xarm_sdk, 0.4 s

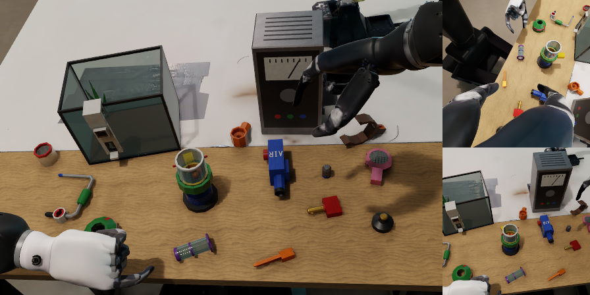R 430 -157 257, -36 60 -72, 87 49 -2, 54, tips -18 67 182, -20 141 190, -26 87 129, -44 91 126, -64 96 121. L 290 105 57, 53 -39 -76, -44 -89 15, 50, tips 9 89 159, 9 165 163, 19 114 109, 37 109 105, 54 114 103. Camera 12 -189 710, 60 23 -76, 19 -97 -14
right.set_servo_cartesian([430.3, -156.6, 257.1, -178.1, -44.3, 118.3])
right.set_gripper_position(542)
right.move_thumb(-18.3, 66.9, 181.8)
right.move_index(-19.8, 141.1, 190.1)
right.move_middle(-26.3, 87.1, 128.5)
right.move_ring(-43.8, 90.8, 126.4)
right.move_little(-64.5, 96.0, 121.0)
left.set_servo_cartesian([289.5, 105.4, 57.0, 168.8, -39.7, -19.0])
left.set_gripper_position(534)
left.move_thumb(9.5, 89.1, 158.5)
left.move_index(8.8, 164.8, 163.3)
left.move_middle(19.4, 114.2, 109.3)
left.move_ring(36.5, 109.3, 105.4)
left.move_little(54.0, 113.6, 103.0)

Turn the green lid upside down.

right.set_servo_cartesian([430.4, -156.7, 257.1, -178.1, -44.2, 118.2])
right.set_gripper_position(569)
right.move_thumb(-18.3, 67.1, 181.8)
right.move_index(-19.9, 140.3, 190.1)
left.set_servo_cartesian([288.7, 127.6, 60.1, 162.6, -29.1, -1.4])
left.set_gripper_position(659)
left.move_thumb(9.3, 87.5, 158.6)
left.move_index(8.6, 167.7, 163.1)
left.move_ring(36.5, 109.4, 105.2)
